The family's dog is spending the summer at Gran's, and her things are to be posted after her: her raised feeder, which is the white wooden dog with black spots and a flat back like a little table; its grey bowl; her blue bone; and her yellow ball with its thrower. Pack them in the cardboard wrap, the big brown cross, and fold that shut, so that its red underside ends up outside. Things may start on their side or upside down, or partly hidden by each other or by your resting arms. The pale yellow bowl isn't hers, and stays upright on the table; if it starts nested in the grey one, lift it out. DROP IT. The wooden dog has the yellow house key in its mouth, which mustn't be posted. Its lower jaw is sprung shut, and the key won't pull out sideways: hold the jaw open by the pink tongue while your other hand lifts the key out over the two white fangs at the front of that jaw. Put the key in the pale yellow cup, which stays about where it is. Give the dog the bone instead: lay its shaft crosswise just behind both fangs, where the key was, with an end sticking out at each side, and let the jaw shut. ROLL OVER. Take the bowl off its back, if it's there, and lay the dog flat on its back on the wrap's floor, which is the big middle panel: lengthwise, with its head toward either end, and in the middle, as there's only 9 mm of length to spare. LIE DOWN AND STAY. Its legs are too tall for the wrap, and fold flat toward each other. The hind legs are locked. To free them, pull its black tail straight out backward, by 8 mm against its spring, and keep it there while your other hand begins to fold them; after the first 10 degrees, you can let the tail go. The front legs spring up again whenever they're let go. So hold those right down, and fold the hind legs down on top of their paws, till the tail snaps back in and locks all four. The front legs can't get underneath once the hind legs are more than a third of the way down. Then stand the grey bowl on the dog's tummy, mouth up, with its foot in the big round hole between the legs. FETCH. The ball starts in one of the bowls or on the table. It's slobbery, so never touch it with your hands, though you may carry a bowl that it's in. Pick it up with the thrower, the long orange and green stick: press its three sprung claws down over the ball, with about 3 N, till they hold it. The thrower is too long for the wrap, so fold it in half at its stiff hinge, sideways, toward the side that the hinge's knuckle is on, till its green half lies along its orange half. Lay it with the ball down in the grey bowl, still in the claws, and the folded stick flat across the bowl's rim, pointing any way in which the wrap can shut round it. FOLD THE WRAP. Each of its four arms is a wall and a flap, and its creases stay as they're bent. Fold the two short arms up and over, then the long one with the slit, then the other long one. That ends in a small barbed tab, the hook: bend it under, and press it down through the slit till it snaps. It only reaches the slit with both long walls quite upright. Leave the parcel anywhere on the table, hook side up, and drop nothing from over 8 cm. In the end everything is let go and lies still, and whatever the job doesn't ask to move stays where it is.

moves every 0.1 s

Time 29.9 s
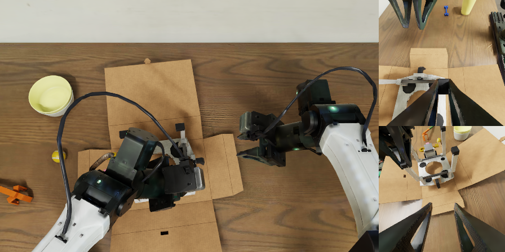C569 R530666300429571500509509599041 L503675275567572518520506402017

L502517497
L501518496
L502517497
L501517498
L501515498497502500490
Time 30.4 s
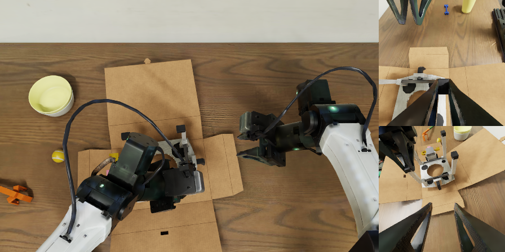C569 R530666300429571500509509599041 L503679275568571519519508402017

L501517498497502501490
L501517498497502501490
L501518498497501501490
L501517498497501501490
L500514497497501501490
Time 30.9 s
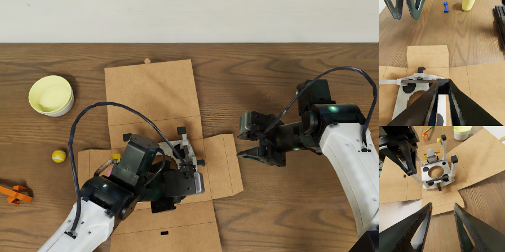C569 R530666300429571500509509599041 L503682275568571519519508402017

L500512497497501501490
L501510498497501501490
L501509498497501501490
L501509499497501501490
L501508499497501501490
L501508499
L501508499
L501508499
L501508499
L501508499
L501508499
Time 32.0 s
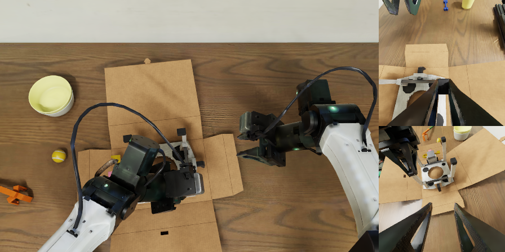C569 R530666300429571500509509599041 L503683275567572518519507402017

L501506499
L501502499
hold
hold
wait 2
L501499500500500499534
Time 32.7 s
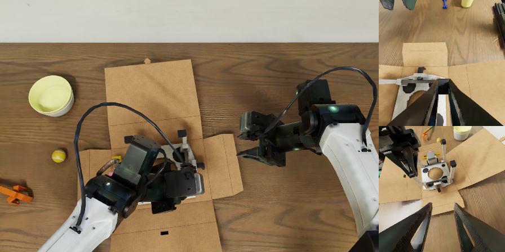C569 R530666300429571500509509599041 L503685274567572516518505402017

L501499500500500500534
L500500500500500500524
hold
hold
hold
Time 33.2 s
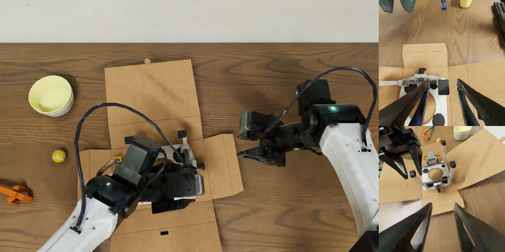C569 R530666300429571500509509599041 L503685274568572516516507402050

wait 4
R492512498501497499500 L491492499
R484525496502493498500 L483483498
R482530492501492498500 L483478499
R481540486499491497493 L485474503505496497500
R481543486500490496493 L487478500506492497500
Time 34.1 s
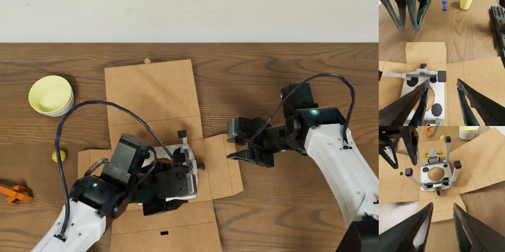C569 R524673300429571497501505600036 L499679273567572518519506402050

R483540486500491495500 L487485497503491498500
R483541485500491495500 L489497494501486499500
R483542486501490495500 L491507495499481499500
R485540486500491495500 L491511494498481500500
R492529487499494496500 L493511493497478500500
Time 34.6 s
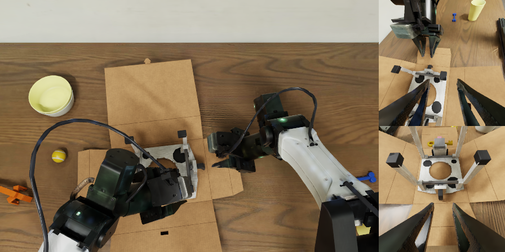C569 R515686297432573490488503599034 L499673273568565533534511407050

R499517489499497496500 L494512494497474500500
R502510493500499497500 L493513494498471499500
R502510493 L491514496498468499500
R502509492 L489516498498466499500
R502509492 L489516501498465499500
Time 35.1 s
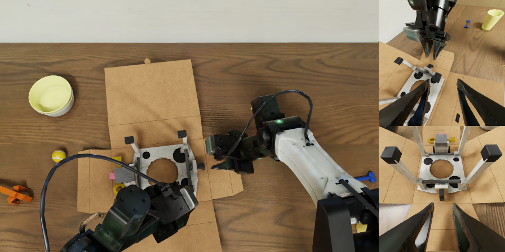C569 R515687297433574490487503599034 L502674269562560550556511418050

R502508493 L487516503499464499484
R502508493 L486516504500464499484
R502508493 L485515505501463499492
R502508493 L485513506502463498500
R502508493 L485514507503462498500
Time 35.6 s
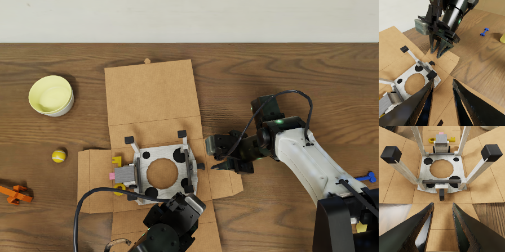C569 R515688297433574489487503599034 L506676268544557569581507442035

R502508493 L484517506503462499500
R501506494 L484515506504462499500
R500503496 L486508508506462497500
L490500509508462496500
L493495508510463494500
